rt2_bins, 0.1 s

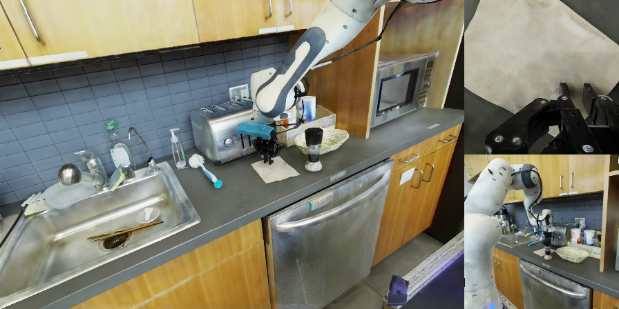R 627 168 15, 0 0 -100, 94 35 0, 20. Camera -36 613 435, 83 -37 -42, -46 -88 -14

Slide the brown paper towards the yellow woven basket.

0 124 128 132 128 128 128 196
